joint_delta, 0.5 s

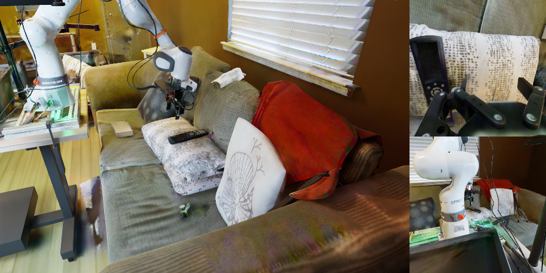R joints -7 44 -14 -109 24 137 -51, 513 -178 -137, -18 18 -97, -21 95 22, 88. Camera 194 -1394 424, 33 81 -48, 92 -38 0

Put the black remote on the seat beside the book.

R491586473640460456516501
